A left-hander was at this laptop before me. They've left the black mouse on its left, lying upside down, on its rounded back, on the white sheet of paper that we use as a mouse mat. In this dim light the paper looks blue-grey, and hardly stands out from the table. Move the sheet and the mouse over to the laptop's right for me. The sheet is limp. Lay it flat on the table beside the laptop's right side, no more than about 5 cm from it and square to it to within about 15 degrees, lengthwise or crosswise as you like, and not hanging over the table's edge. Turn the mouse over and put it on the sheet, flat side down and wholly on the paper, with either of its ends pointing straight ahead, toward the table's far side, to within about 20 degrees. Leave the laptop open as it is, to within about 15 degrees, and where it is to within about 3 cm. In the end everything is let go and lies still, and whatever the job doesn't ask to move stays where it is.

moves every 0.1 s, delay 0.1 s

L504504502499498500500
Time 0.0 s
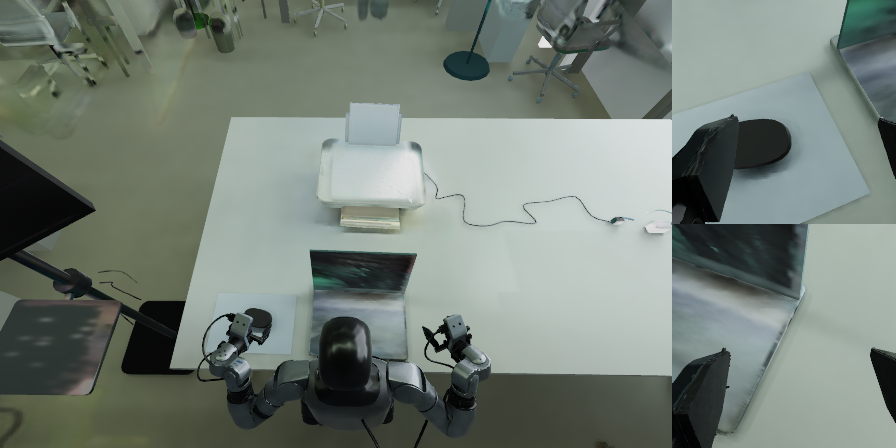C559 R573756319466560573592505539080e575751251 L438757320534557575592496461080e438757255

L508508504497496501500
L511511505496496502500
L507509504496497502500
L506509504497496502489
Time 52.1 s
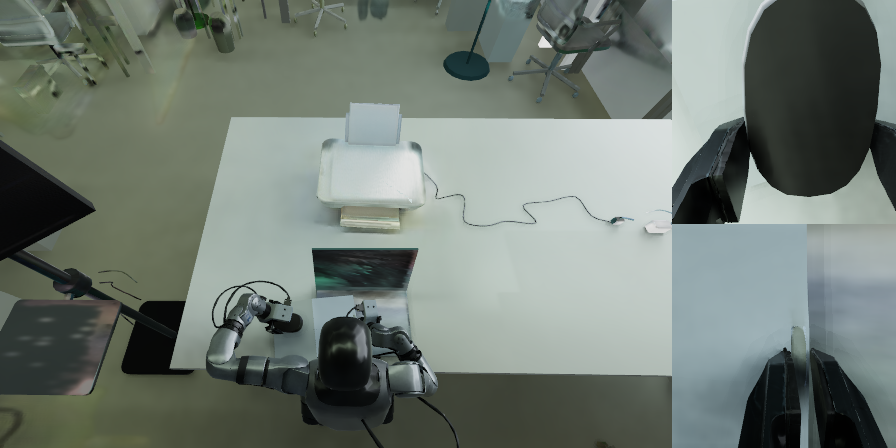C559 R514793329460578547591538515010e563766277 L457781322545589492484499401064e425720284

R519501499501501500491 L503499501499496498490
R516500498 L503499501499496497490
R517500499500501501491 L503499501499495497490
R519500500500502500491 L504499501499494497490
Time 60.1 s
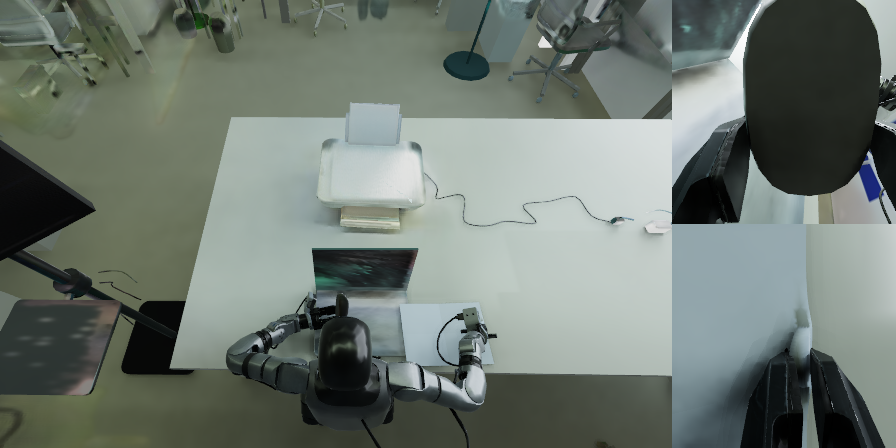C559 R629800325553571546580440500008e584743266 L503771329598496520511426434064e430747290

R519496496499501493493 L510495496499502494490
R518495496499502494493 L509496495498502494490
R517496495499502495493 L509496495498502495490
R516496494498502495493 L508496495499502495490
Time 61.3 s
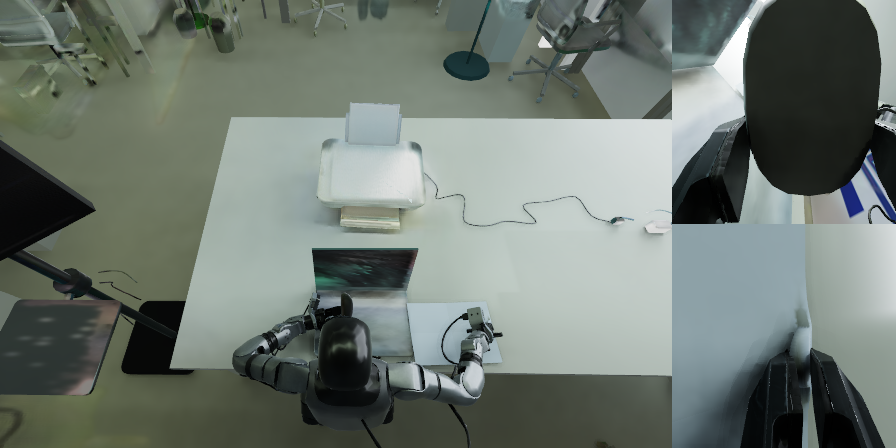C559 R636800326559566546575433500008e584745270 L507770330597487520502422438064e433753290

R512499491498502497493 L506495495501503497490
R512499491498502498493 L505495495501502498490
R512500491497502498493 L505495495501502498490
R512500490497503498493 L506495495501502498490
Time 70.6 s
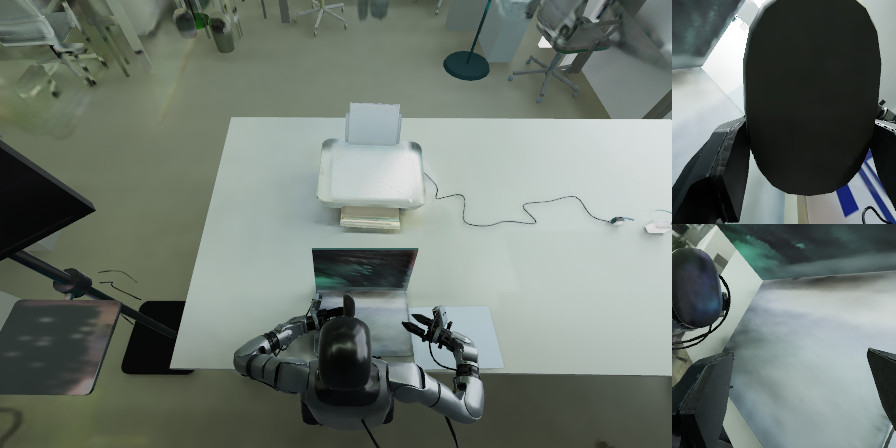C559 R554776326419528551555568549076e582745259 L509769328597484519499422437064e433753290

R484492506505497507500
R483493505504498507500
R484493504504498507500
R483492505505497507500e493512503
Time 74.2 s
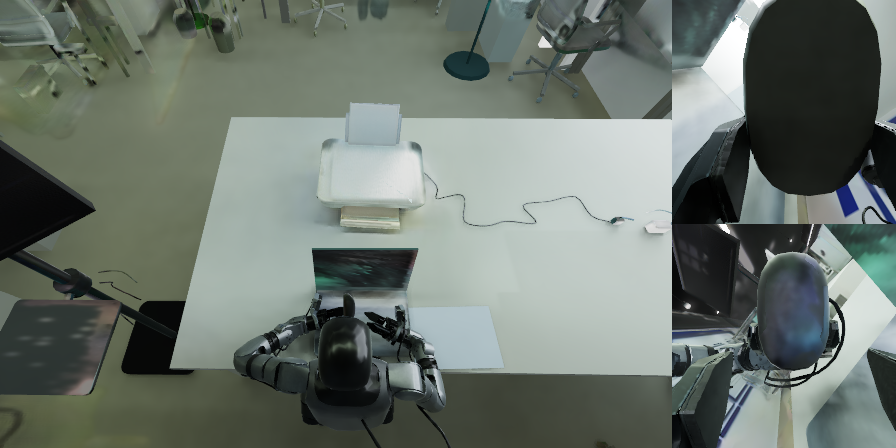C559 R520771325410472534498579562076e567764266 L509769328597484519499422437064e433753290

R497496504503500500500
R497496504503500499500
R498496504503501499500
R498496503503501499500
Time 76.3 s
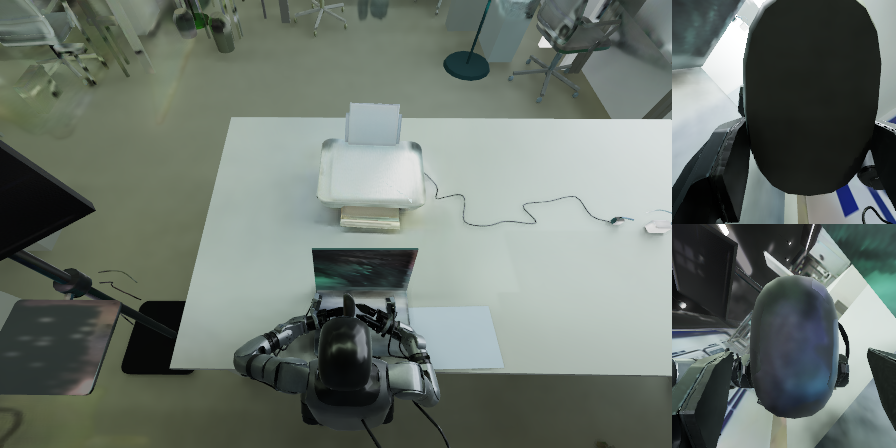C559 R512766331411472535501577564076e564766270 L509769328597484519499422437064e433753290

R491496503
R491496503
R492497503
R494498502
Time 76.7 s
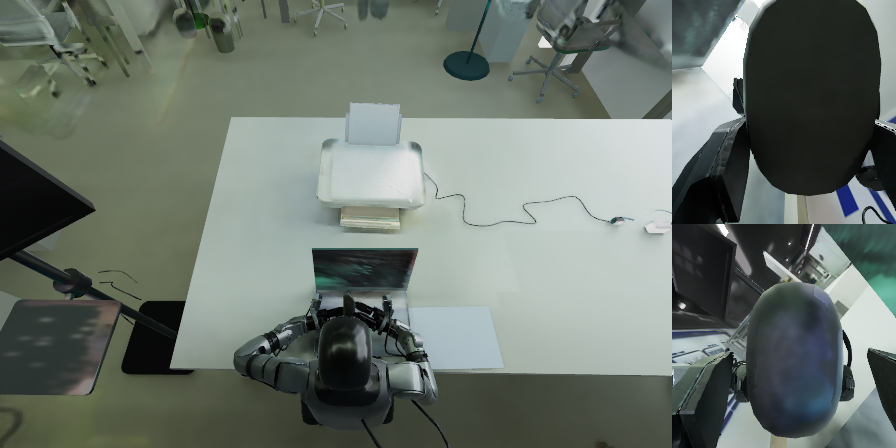C559 R509765333411472535501577564076e562767271 L509769328597484519499422437064e433753290

R495498501
R494498501
R493497501
R493497501
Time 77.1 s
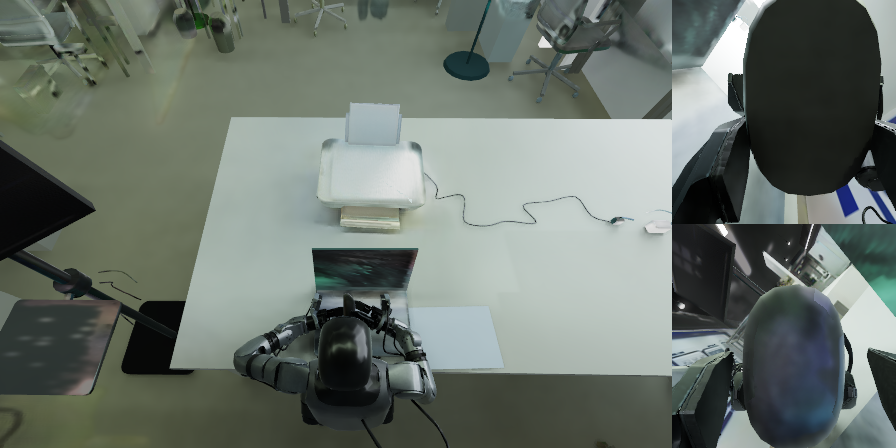C559 R507765333411472535501577564076e562767272 L509769328597484519499422437064e433753290

R494497501
R494497501
R494497501
R494498500
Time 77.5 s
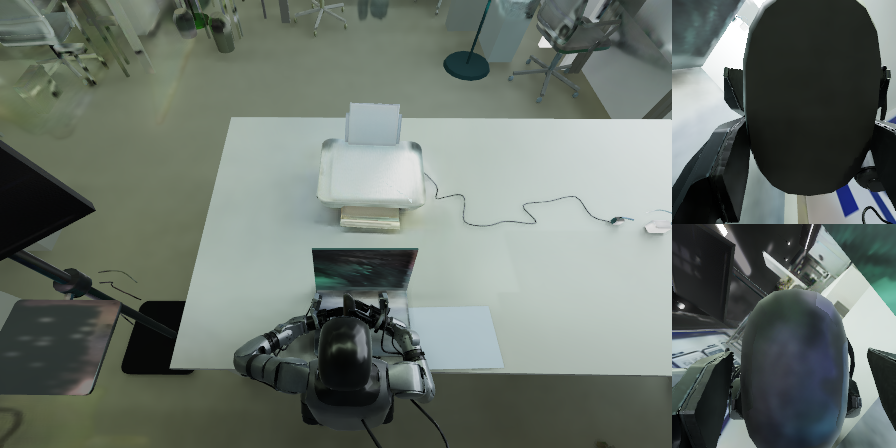C559 R506764334411472535501577564076e561768273 L509769328597484519499422437064e433753290

R494498500
R494497501
R494497501
R494497501
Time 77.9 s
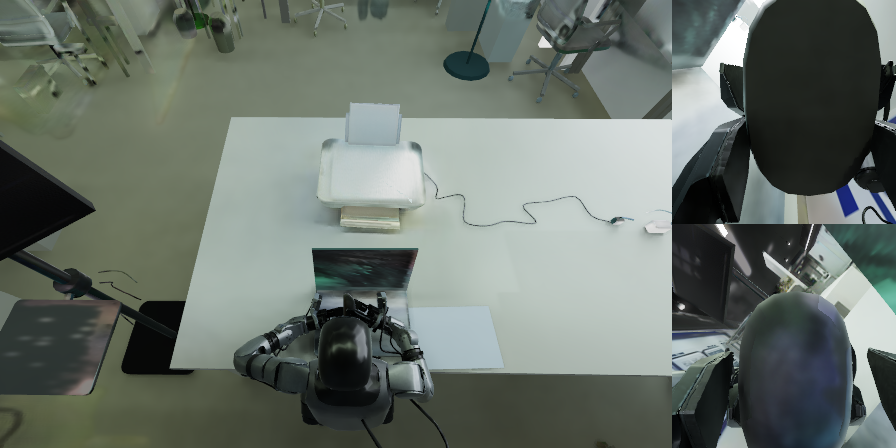C559 R505764334411472535501577564076e560768273 L509769328597484519499422437064e433753290

R494497501
R495498500
R496498499
R497499499500499500460
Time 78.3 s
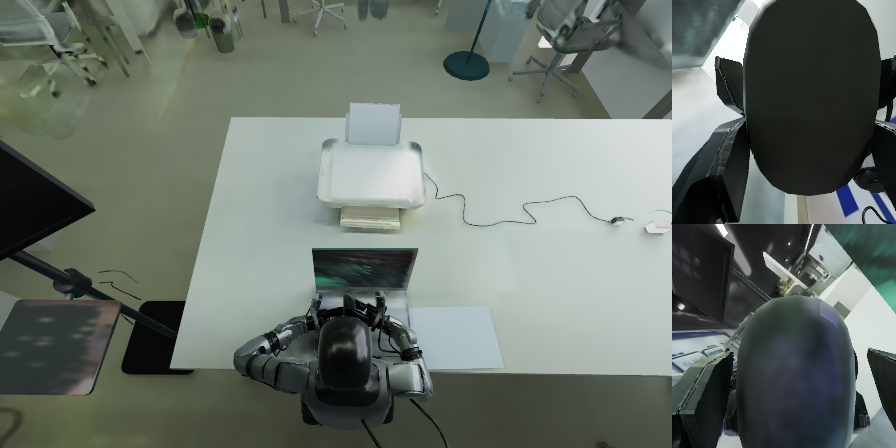C559 R504764335411472535501577564076e560768274 L509769328597484519499422437064e433753290

R498499499500500500460
R498500500500500500460
R498500500500500500460
R498500500499500500460
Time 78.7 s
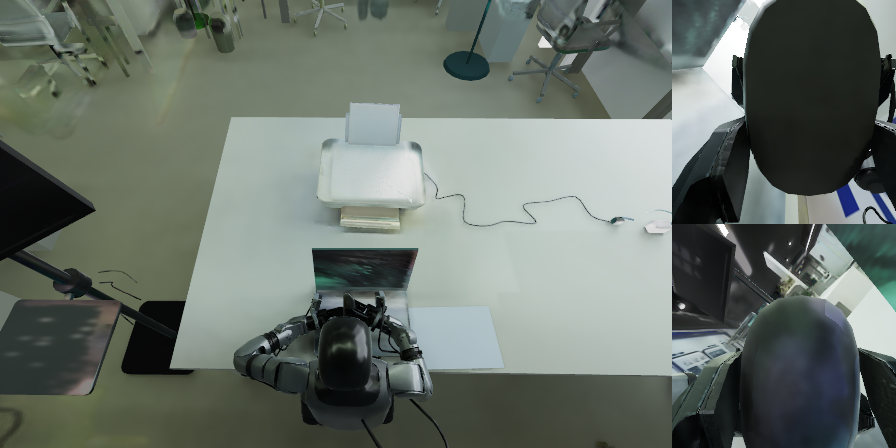C559 R504763335411472535501577564064e560768274 L509769328597485519500422437064e433753290

hold
hold
hold
hold
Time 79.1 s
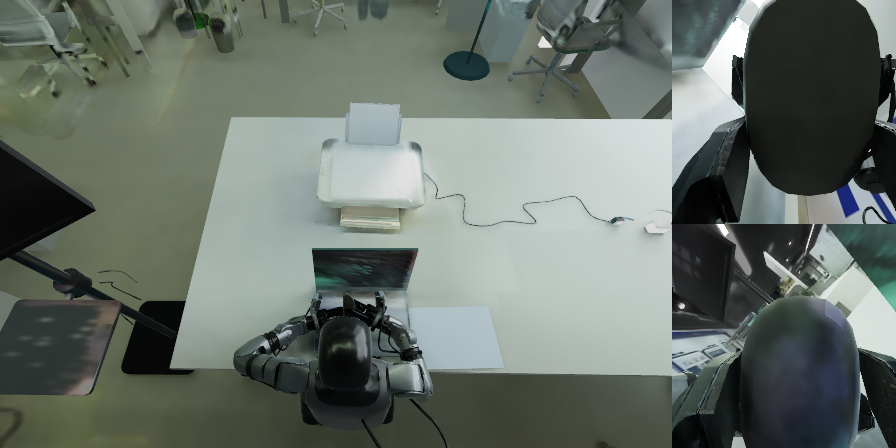C559 R503763335411472535501576564064e560768274 L509769328597484519500422437064e433753290

L500501500500501500517
L500501500500501500517
L501500499500501500513
R502498500 L499503501
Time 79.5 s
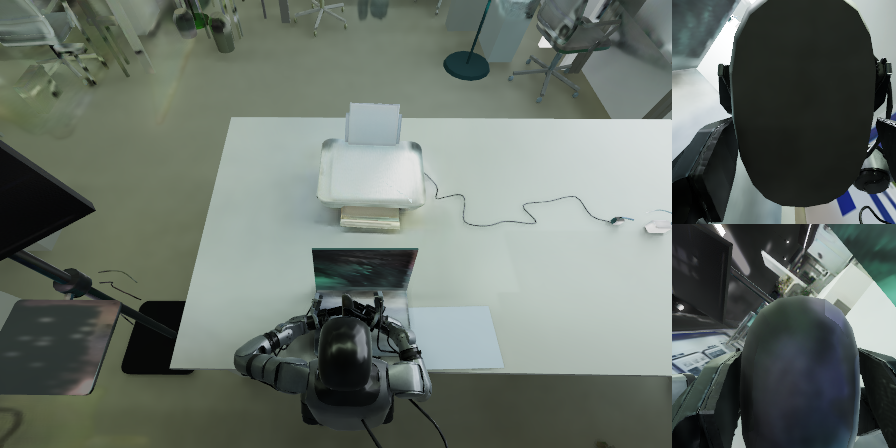C559 R502764335410473535501578563064e559768274 L509768328597483517498423437078e434753290

R502498500 L499503501
R502499500 L499502500
hold
L493502499
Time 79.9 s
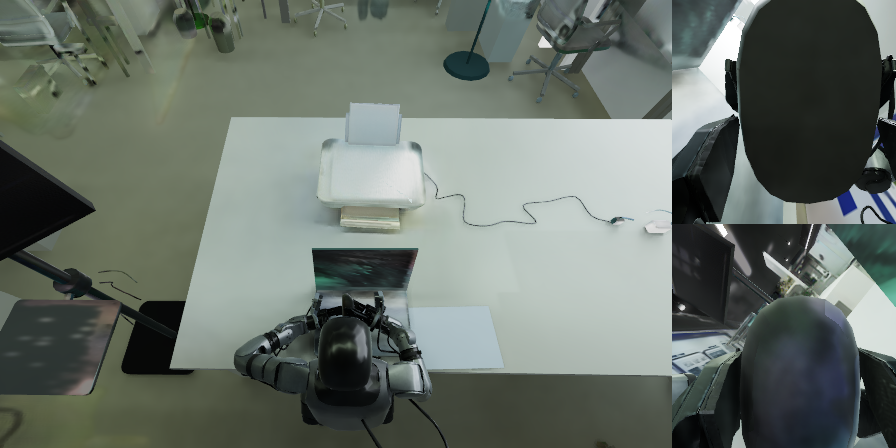C559 R503763335411472535500577563064e559768274 L509769328597484518498422437079e433753290

L488503497
L484503497
L489501498
R504501499 L488500499501498500500
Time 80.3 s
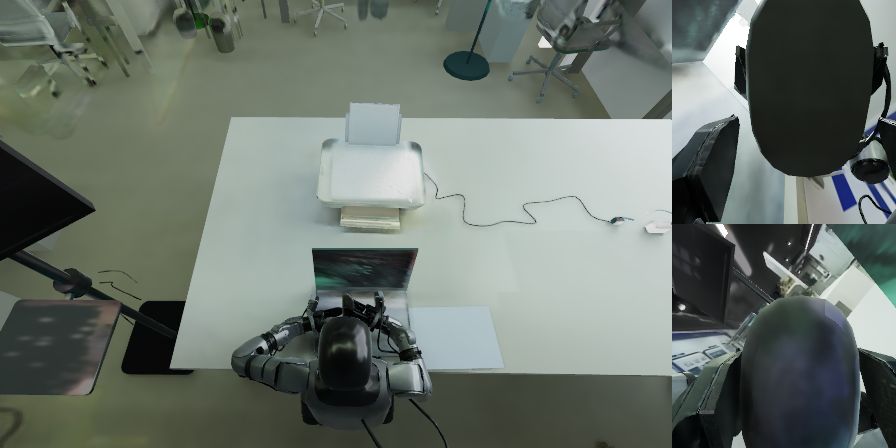C559 R503763335411472535500577564064e559768273 L506770327597485517499422437079e432752289

R507502498 L486499499501498501500
R509503497 L483498499501498502500
R509502497 L484497499501498501500
R508503498 L486497499501498500500e496496490
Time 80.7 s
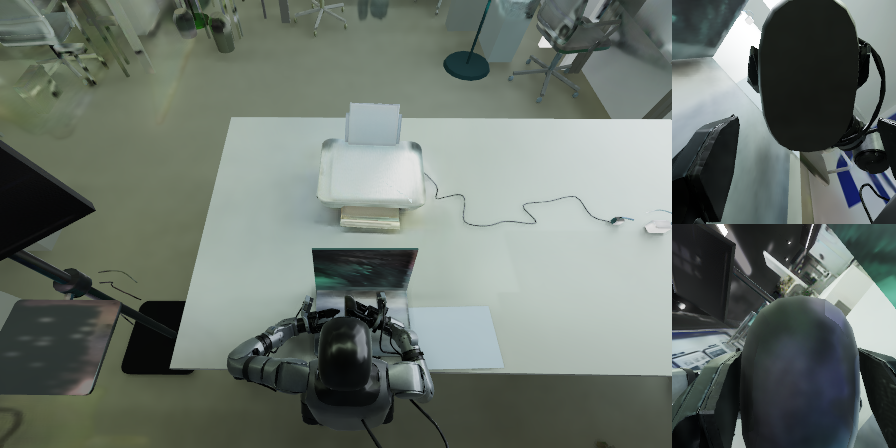C559 R505764333410472535501577564064e561768272 L501771326598488518502423436079e430749287

R511503498500500499490 L486496500502497502500e495494489
R514504498499501498490 L485495500502497505500
R516505497499501497490 L484494500503497507500
R516504497498501497490 L484494501503496506500
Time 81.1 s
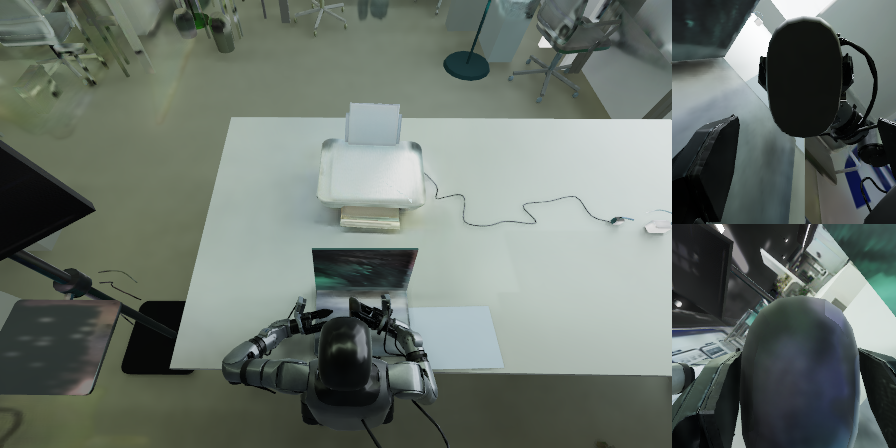C559 R509766332410474535503577563064e563767271 L495770326597492521508424436079e428746284

R512502497 L488495501502497504500
R512502498499502497490 L488494502502496505500
R514502498498503496490 L487494502502495506500
R517503499498503494490 L485494502503494508500
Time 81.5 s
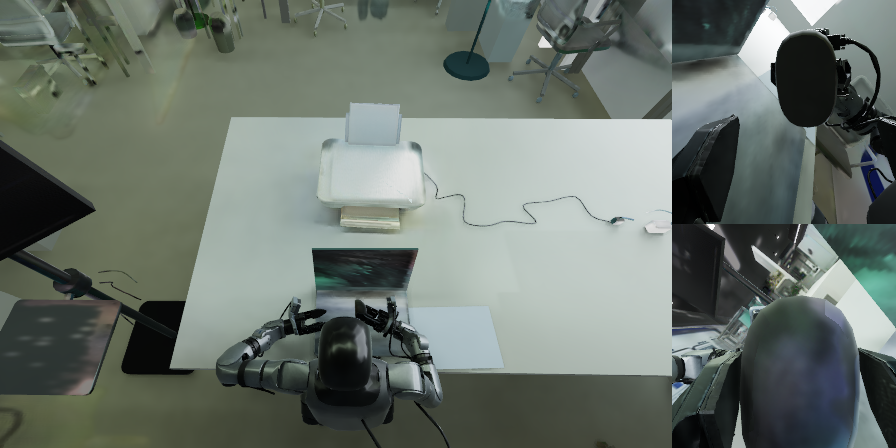C559 R514767331410479537507578562064e566765269 L490769326597500524516427434079e426739282

R517503500498503493490 L485493503503494507500
R513502500498502495490 L488493503503495506500
R514502500498503494490 L488494503502495505500
R515503500497504493490 L487494503502495506500
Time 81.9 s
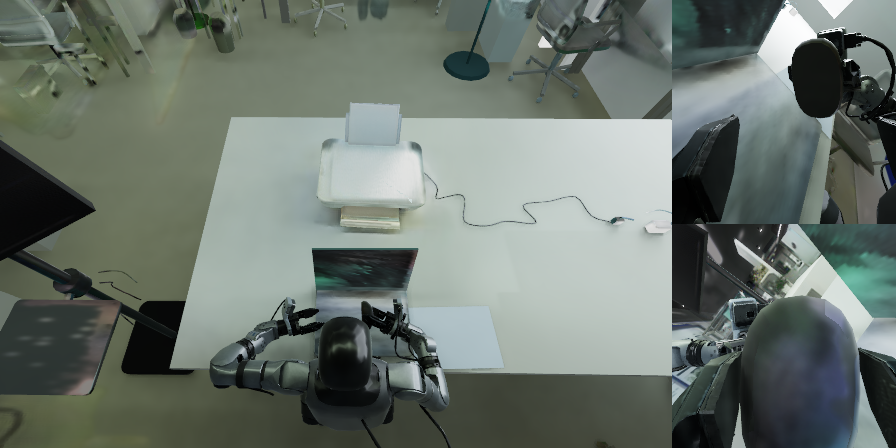C559 R519769330409486539514579560064e569762267 L486768326595508529527431433079e424732281

R518504500497504491490 L485494503502495508500
R518503501497504491490 L485494503503495508500
R514502502498503494490 L489495502502496505500
R514502501497503494490 L490496502502496504500
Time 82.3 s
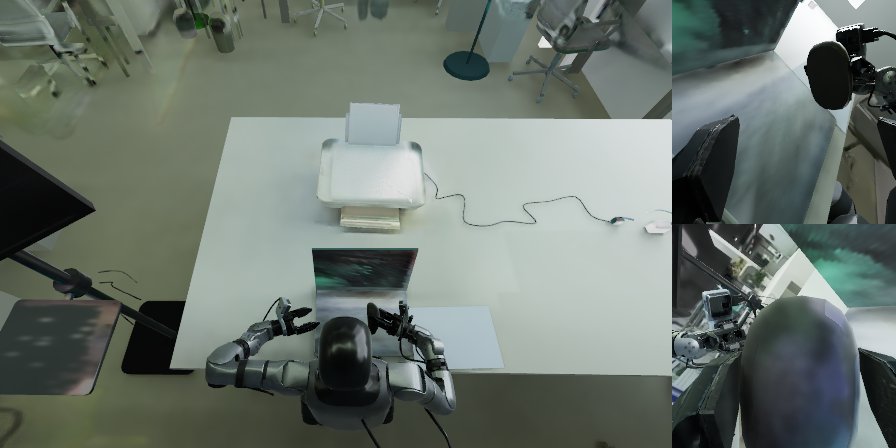C559 R524771330410497543524579556064e572759264 L481766326593517533536436432079e424724280

R516503501497504492490 L490497502502496504500
R518504500497504491490 L489498502501496505500
R518503501497505491490 L489499501501496504500
R515502502498504493490 L491500501500496503500
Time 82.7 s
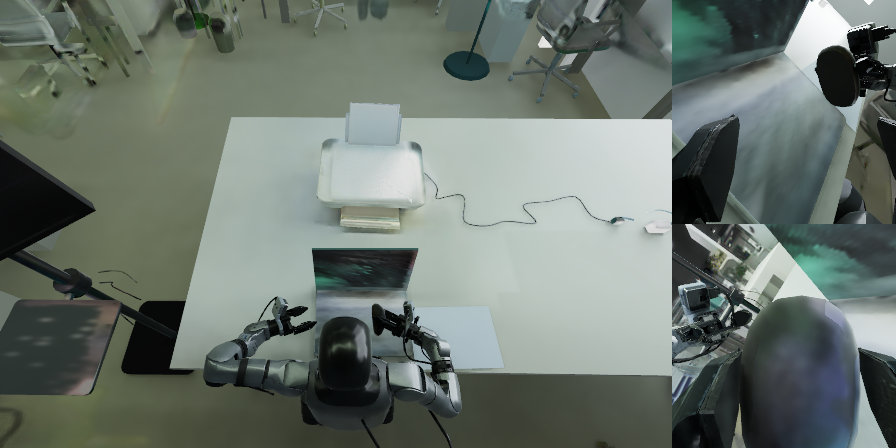C559 R529772329411507546533579552064e575757263 L478764326591521536541440431079e425719281

R515502502498504493490 L495501501500497502500
R517503501497504492490 L497501501
R520504500497504491490 L497502500
R520504501497504491490e504494496 L496502500
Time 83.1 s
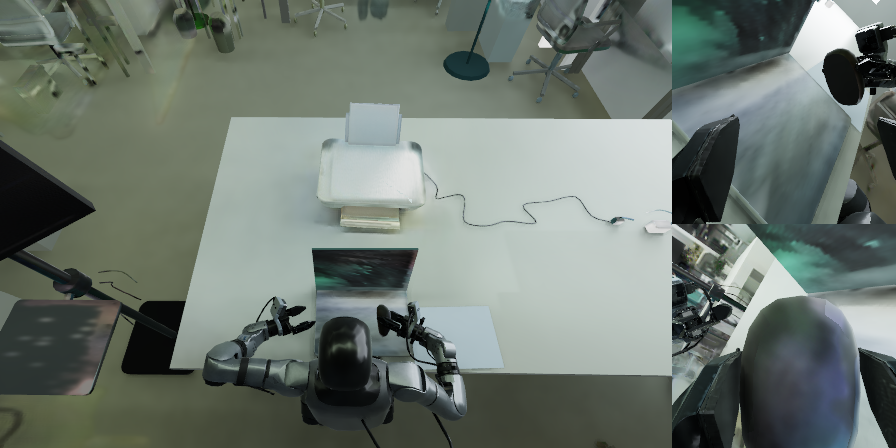C559 R533774329414517548542577548064e577754261 L477764326590522538543441432079e426717281

R516502502498504493490e502497497 L496503500
R516503502498504492490 L497502501
R518505501497504491490 L498501501
R521505501497505490490
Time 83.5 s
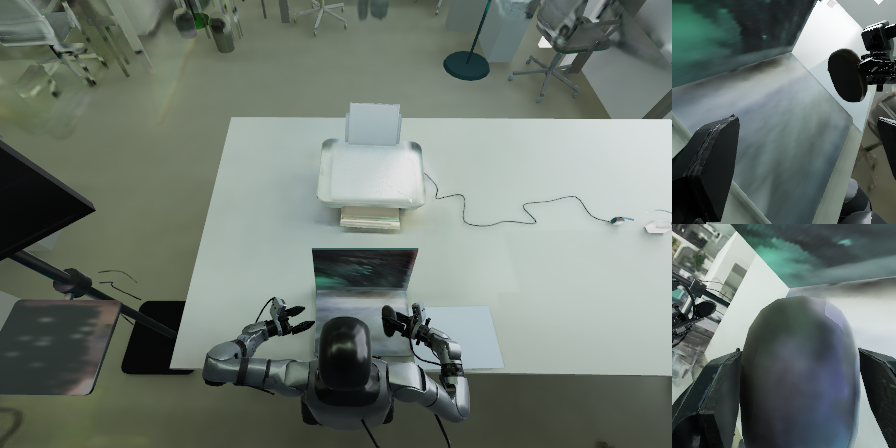C559 R538775329417525550550575545064e578752260 L477764326589522539544441432079e426717281

R522505501497505490490
R517503501498504492490
R517502501498504492490
R519502501497505491490
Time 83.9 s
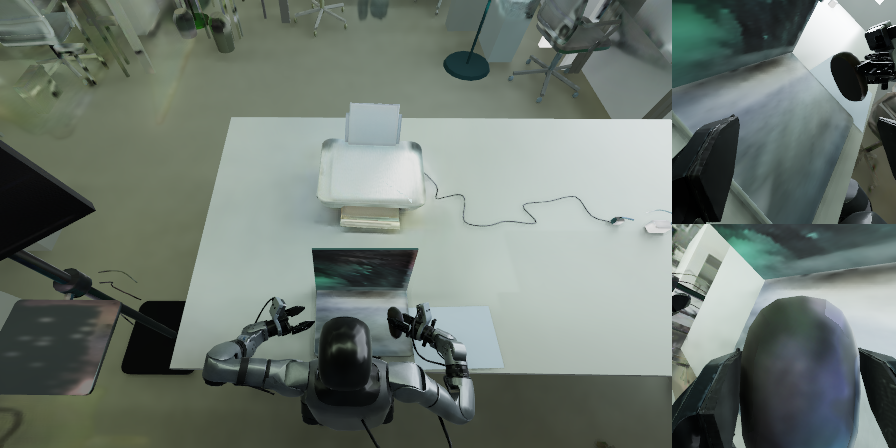C559 R544777328422535552559571540064e580749259 L476764327589523539545441433079e426717281

R521503501497505490490
R521503501497505490490
R518502502498504493490
R518502502498504492490
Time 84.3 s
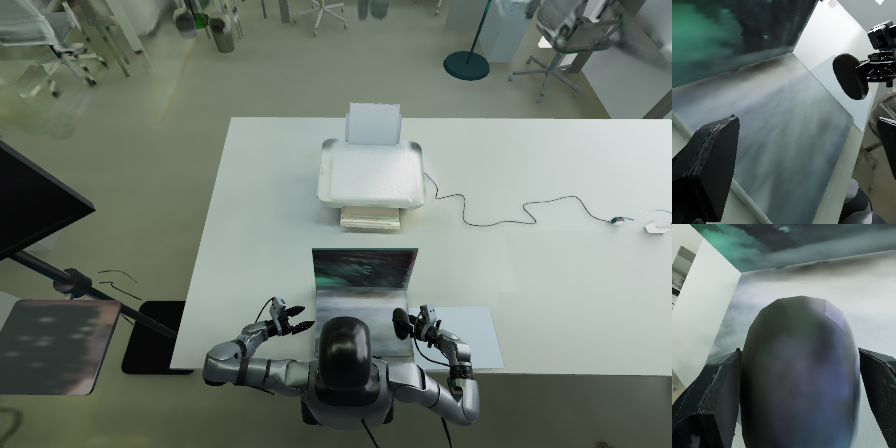C559 R549779328428545553567566535064e581746258 L476764327589523539545441433079e426717281

R520503501498505491490
R523504501497505490490
R523503501497505490490
R520502502498504492490
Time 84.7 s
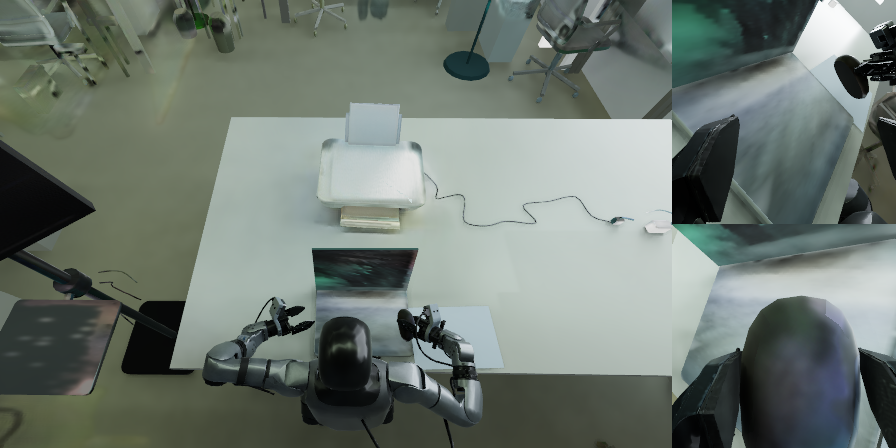C559 R554780327434553553573560531064e582744258 L476764327589523539545441433079e426717281

R521503501498505492490
R522504501497505490490
R525505501497506488490
R525504501497506488490
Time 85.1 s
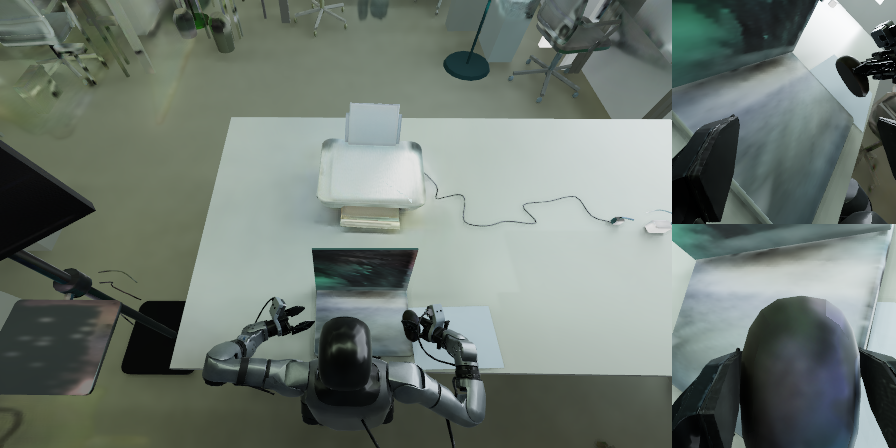C559 R558782327440560553579555527064e583742258 L476764327589523539545441433079e426717281

R521502501498505491490
R521502501498504491490
R523503501498505490490
R526504501497506488490
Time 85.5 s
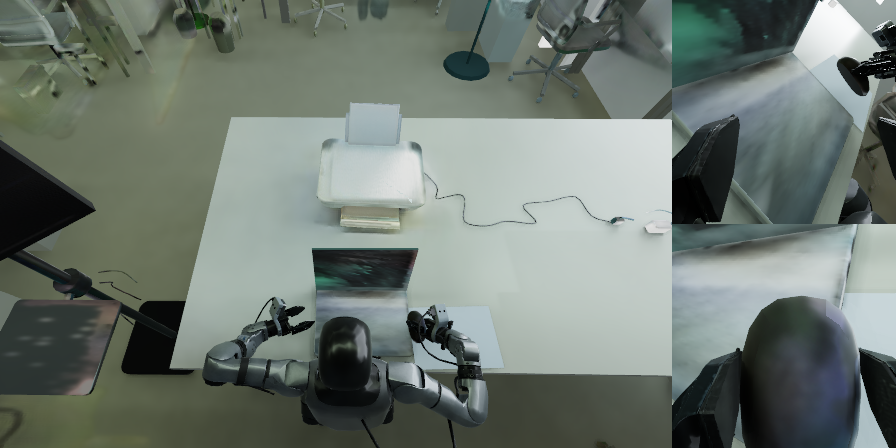C559 R564784326449568553585547522064e584740258 L476764327589523539545441433079e426717281

R527504501497506488490
R523502501498505491490
R523503500498505491490
R525503500498505490490
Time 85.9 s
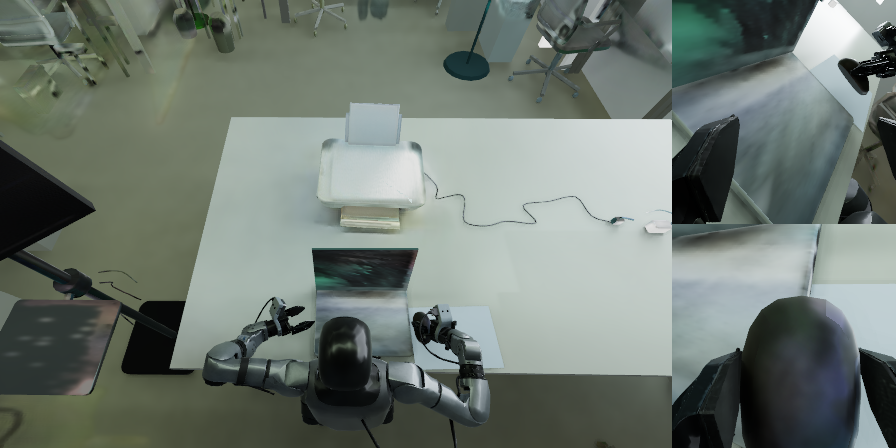C559 R569785326457574552590540517064e584739258 L476764327589523539545441433079e426717281

R527503500497505488490
R528504500497506488490
R525503499498506490490
R525503499498505490490
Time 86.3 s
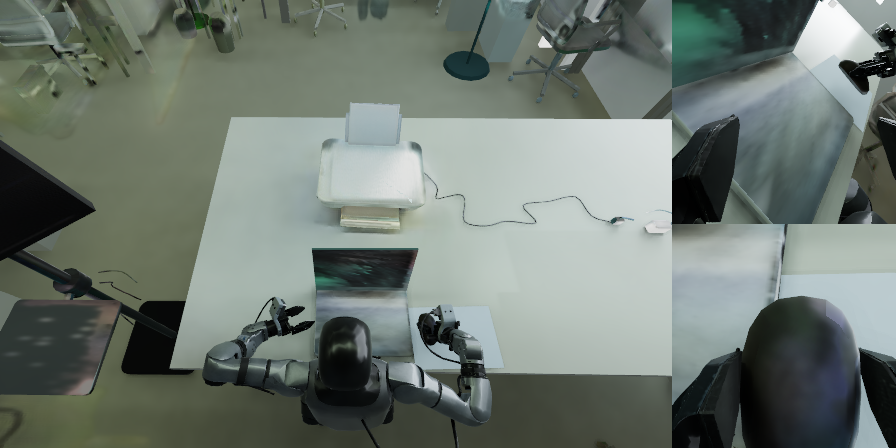C559 R574787325465579550594533513064e585738258 L476764327589523539545441433079e426717281

R526503499498505489490
R527503499498505489490
R527504498497506489490
R527504497497506489490
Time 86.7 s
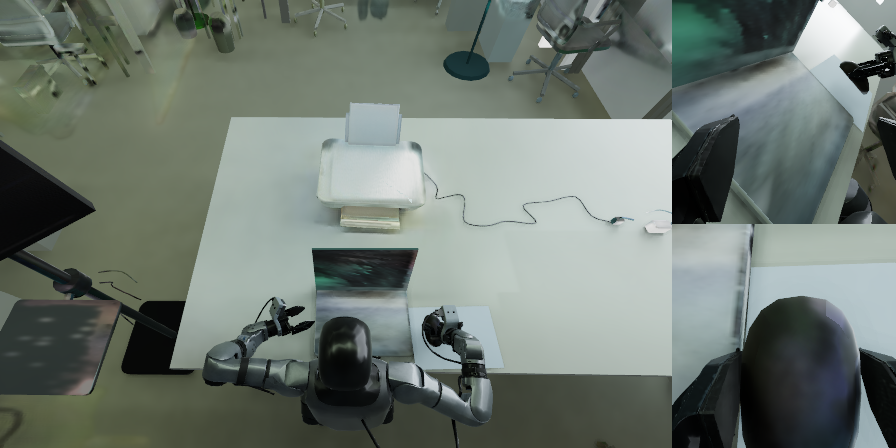C559 R579789324474583549596524510064e585737258 L476764327589523539545441433079e426717281

R527505497497505489490
R526506497497505489490
R527506497497505489490e500503502
R525505498498505490490
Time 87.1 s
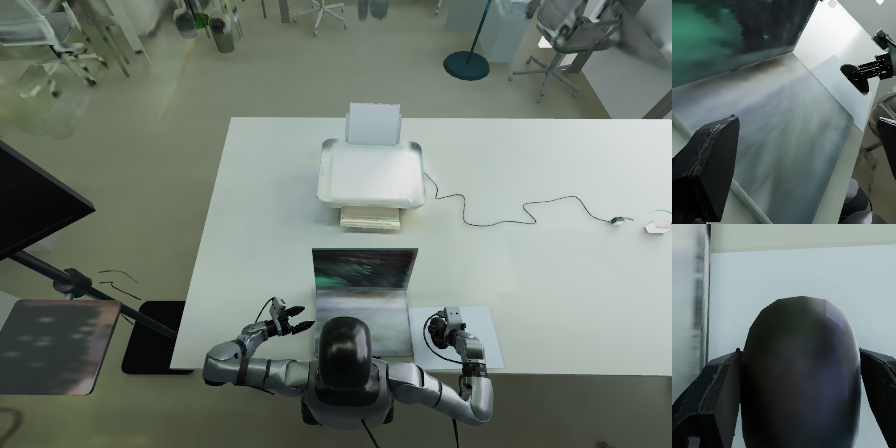C559 R585791322484587546599515505064e585737258 L476764327589523539545441433079e426717281

R525505498498505491490
R519503498499504493490
R517504498499503494490
R516504499500503494490
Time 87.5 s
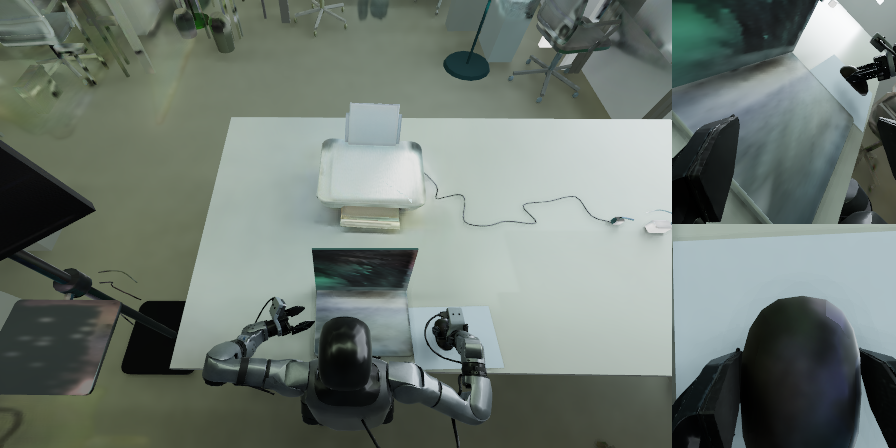C559 R589793322490589545600509503064e585738259 L476764327589523539545441433079e426717281

R517506499499504494490
R516506500500504494490
R516505500499503495490
R515505499499503495490
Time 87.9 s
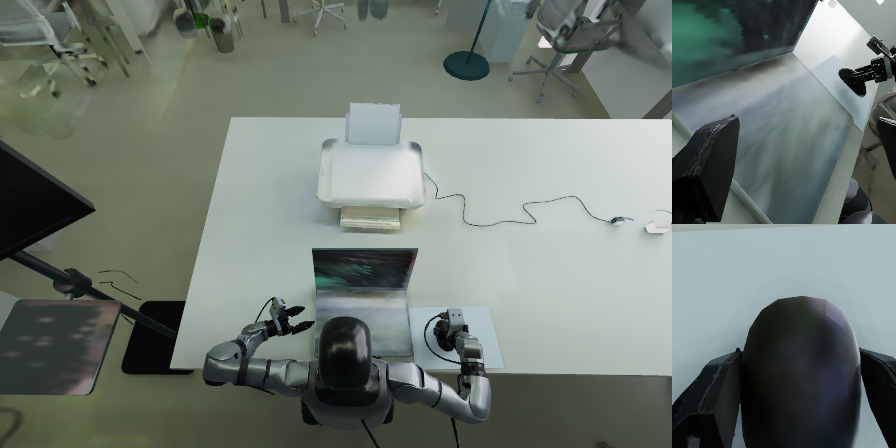C559 R591796321494590544600506502064e585739259 L476764327589523539545441433079e426717281

R514502499500503495490
R513502500500503495490
R511502500500502496490
R511504500500502497490
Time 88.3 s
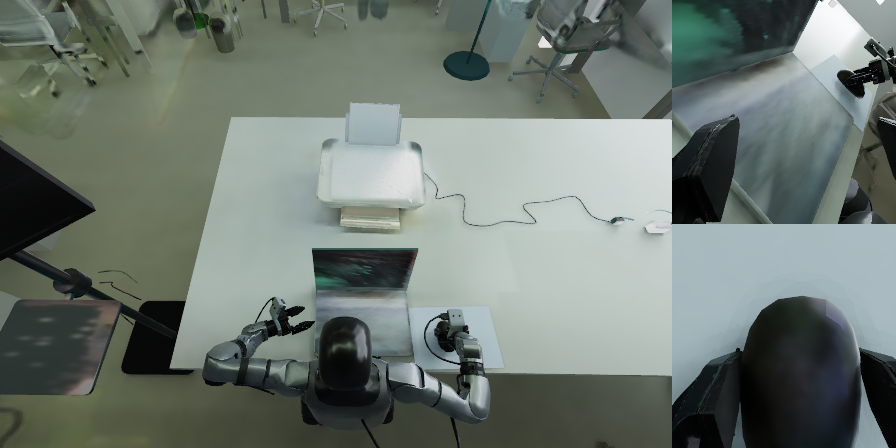C559 R592798321495590543600504501064e584739259 L476764327589523539545441433079e426717281

R511503500501502497490
R511503500501503497490
R510502500500502497490
R511502500500502497490
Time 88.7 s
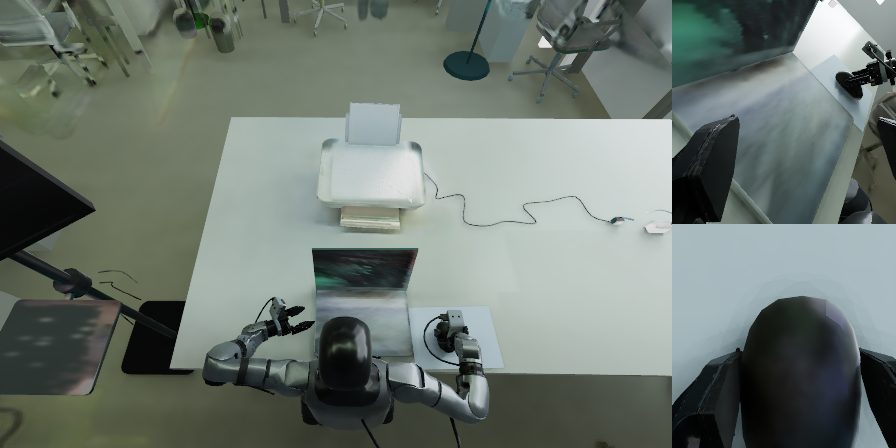C559 R593800321496590543600504501064e584740260 L476764327589523539545441433079e426717281

R511502501500502496490
R511502501500502497490
R510502500500503497490
R511503499500503497490
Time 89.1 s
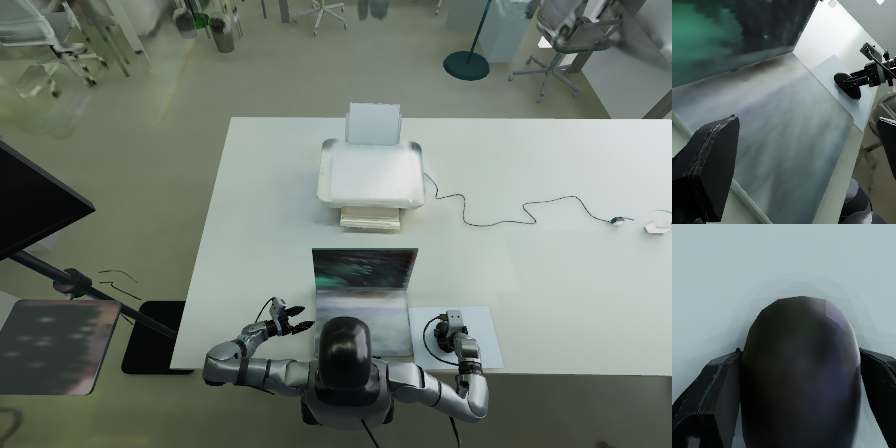C559 R593801321496590543600504501064e584741260 L476764327589523539545441433079e426717281

R510503499500502497490
R509504499500502497490
R509504497499503497490
R509504497499503498490
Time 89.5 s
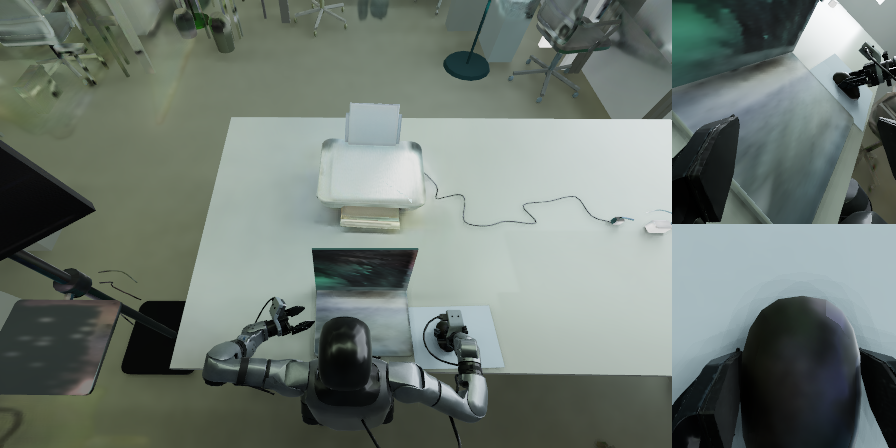C559 R593801322497590544600503502064e584741260 L476764327589523539545441433079e426717281

R508503497499503498490
R508503496499503498490
R508503495499503498490
R508503495499503498490
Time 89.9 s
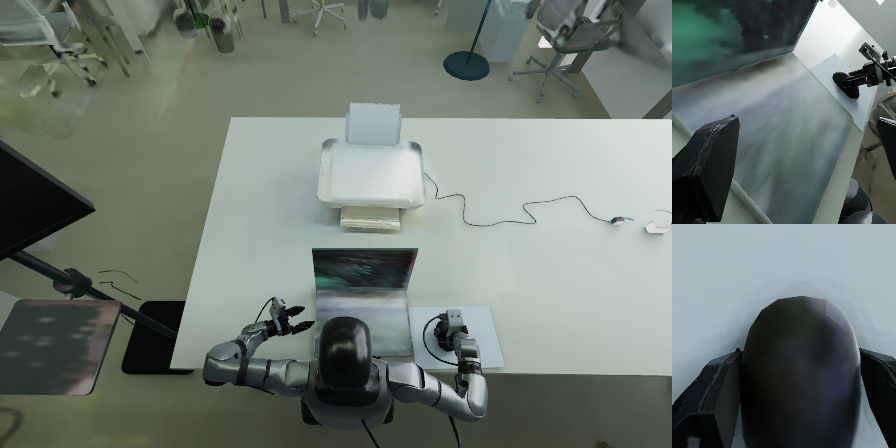C559 R593801322497589545600503502064e584741260 L476764327589523539545441433079e426717281

R508503495498502499490
R508503495498503499490
R508503495498503498490
R508503495498503498490
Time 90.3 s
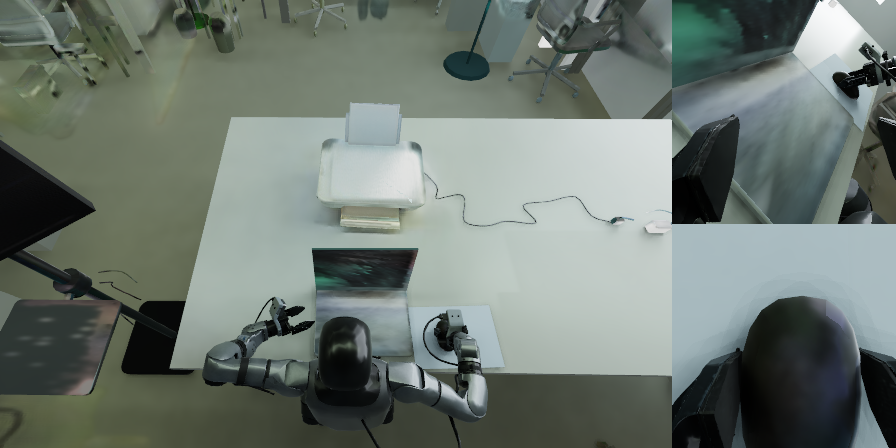C559 R593801322497589545600503502064e584741260 L476764327589523539545441433079e426717281

R507503495498503498490
R508503495498503498490
R508503495498503498490
R508503495498503499490
R507503495498503499490
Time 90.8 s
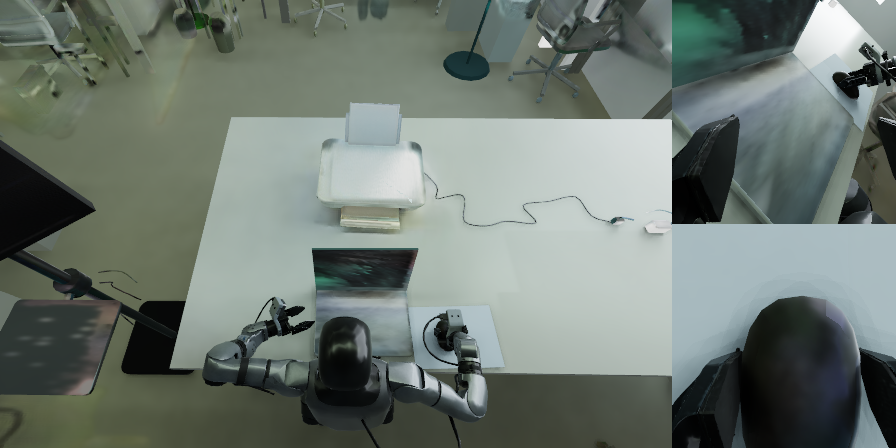C559 R593801322497589545600502502064e584741260 L476764327589523539545441433079e426717281

R508503495498503498517
R508503494498503498517
R508503495499503498514
R509501497499502498500
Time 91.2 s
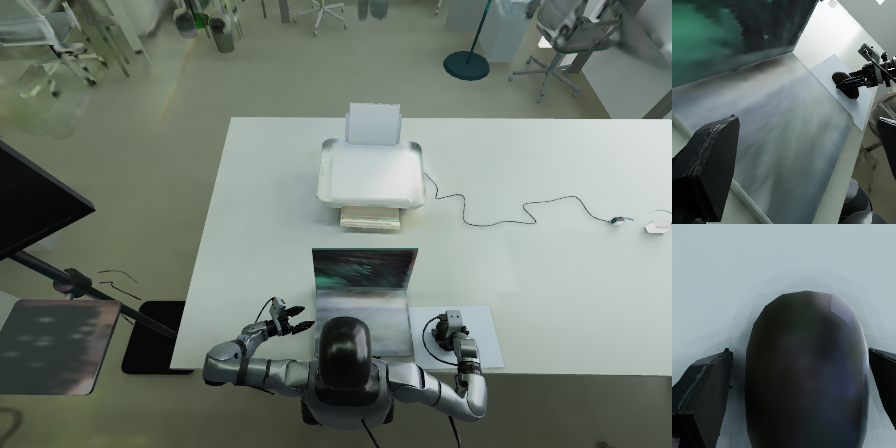C559 R593802322496590544600504501077e584742260 L476764327589523539545441433079e426717281

R508500497
R506501496
R504500498
R502495496
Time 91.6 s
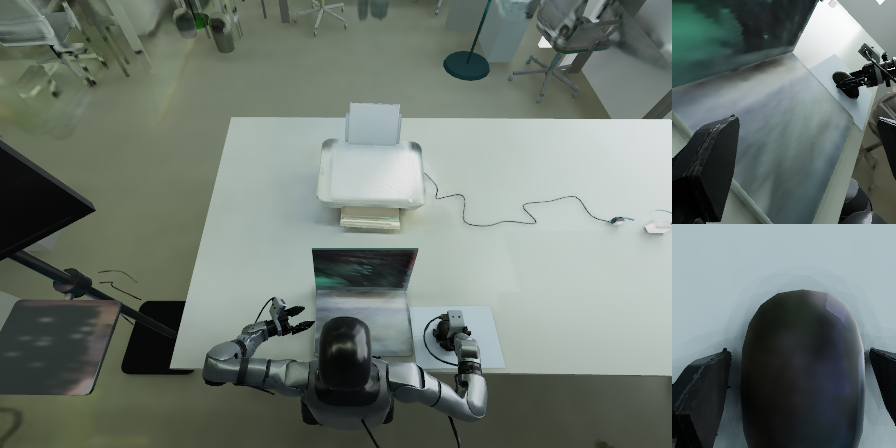C559 R594802322498590544600502500079e584741260 L476764327589523539545441433079e426717281

R501489494
R498488496
R495483503504498501500
R495480505504498501500
